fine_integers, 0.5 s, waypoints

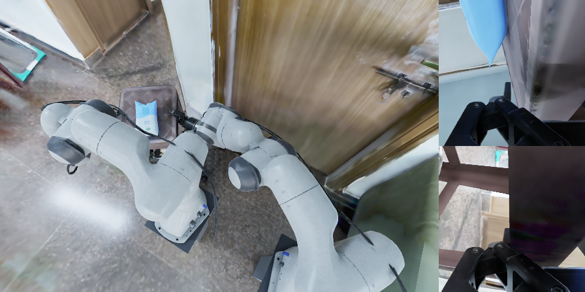R 346 573 508, 5 99 -15, -12 15 98, 76. L 216 796 508, 93 -34 -15, -9 18 -98, 75. Camera -118 28 1500, 39 22 -89, 49 -87 0
34645,57279,50847,-854,22973,19694,7577,21582,79630,50811,-9774,16424,-12770,7451

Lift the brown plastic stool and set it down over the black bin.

34766,56678,50101,-847,23156,19516,8760,21053,79520,50178,-10086,16514,-12744,8728
